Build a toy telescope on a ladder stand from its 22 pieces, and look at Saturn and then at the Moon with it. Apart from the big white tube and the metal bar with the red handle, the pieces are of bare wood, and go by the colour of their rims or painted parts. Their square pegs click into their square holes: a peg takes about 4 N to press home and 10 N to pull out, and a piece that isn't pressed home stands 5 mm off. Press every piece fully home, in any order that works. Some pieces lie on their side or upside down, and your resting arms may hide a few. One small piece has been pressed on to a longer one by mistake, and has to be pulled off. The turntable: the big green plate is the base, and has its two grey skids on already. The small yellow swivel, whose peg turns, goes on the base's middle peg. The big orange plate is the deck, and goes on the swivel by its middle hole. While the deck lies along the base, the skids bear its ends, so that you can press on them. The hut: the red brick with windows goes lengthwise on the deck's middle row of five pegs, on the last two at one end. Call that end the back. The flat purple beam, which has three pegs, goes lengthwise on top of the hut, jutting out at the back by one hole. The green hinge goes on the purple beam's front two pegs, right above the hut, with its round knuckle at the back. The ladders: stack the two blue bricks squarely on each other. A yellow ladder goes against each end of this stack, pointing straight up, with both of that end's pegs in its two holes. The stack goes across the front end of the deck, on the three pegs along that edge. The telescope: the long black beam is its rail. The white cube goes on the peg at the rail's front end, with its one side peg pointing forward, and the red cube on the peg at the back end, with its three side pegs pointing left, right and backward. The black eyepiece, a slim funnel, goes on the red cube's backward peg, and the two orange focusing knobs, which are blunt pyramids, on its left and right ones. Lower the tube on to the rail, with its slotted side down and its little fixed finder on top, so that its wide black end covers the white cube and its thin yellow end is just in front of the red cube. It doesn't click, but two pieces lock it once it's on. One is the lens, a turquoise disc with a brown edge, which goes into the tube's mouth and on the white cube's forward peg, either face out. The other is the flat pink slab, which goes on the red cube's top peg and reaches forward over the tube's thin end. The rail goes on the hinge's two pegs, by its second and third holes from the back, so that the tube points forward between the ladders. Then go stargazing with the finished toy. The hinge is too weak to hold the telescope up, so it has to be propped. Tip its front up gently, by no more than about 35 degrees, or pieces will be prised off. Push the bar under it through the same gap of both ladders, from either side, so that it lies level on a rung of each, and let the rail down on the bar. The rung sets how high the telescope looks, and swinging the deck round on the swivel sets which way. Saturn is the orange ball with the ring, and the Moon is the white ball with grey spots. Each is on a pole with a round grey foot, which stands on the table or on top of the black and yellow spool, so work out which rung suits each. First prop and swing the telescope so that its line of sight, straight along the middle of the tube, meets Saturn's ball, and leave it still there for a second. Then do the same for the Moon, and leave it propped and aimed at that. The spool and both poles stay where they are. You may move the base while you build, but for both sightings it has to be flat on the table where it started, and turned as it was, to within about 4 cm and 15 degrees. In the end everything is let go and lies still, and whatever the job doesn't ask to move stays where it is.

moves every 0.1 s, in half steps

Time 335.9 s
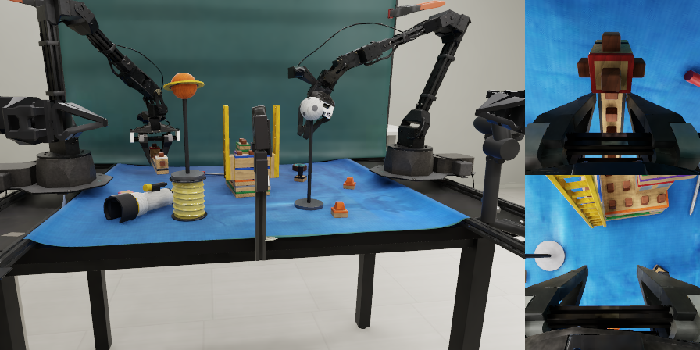C513 R521533501452587494486499599055 L413559534499600500593501537031

L570460530500504500490
L571460528
L571462526500504500490
L573460524
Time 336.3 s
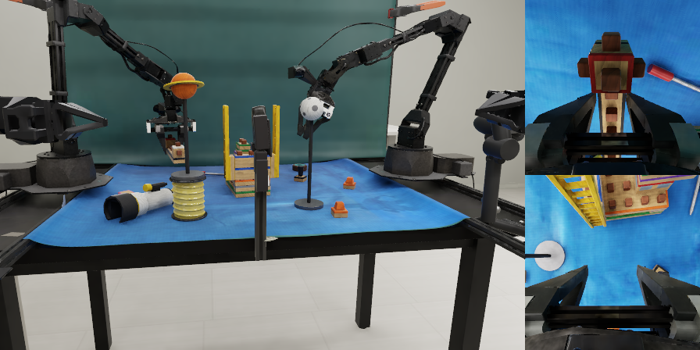C513 R521533501452587494486499599055 L425552539498600500594501535031

L575460520500504498490
L569462518
L571462514
L576460510500502500490
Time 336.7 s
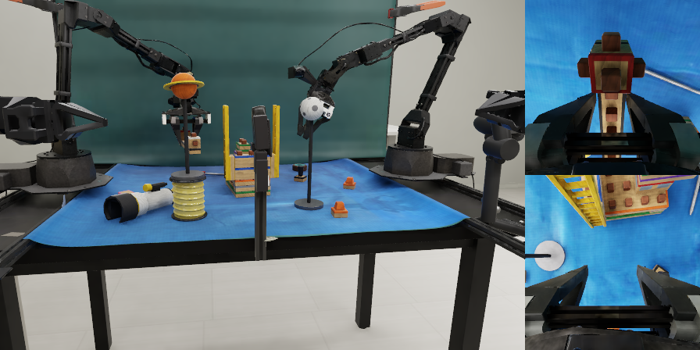C513 R521533501452587494486499599055 L437546542499600500594502533031

L570462508
L572462504502504498490
L574460500
L574460496502504498490
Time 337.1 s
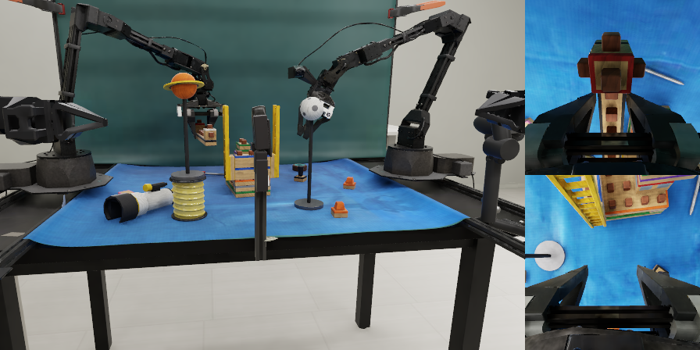C513 R521533501452587494486499599055 L448540543498600500595502532031

L573458490
L577456486500504498490
L569460484
L569462476502504498490
